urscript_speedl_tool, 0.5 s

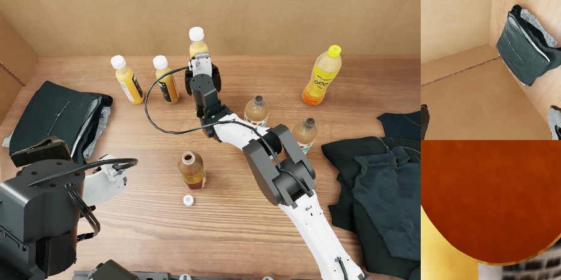R -65 624 574, -11 9 99, 99 -1 11, 51. L -273 397 160, -40 48 78, 4 86 -50, 91. Camera 752, -5 89 45, 100 6 0

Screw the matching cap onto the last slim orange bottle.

speedl(in_tool([-0.073, 0.000, 0.005, 0.00, 0.01, 0.01]), a=5) # right
rq_move(143) # right
speedl(in_tool([0.000, 0.000, 0.000, 0.00, 0.00, 0.01]), a=5) # left
rq_move(1) # left
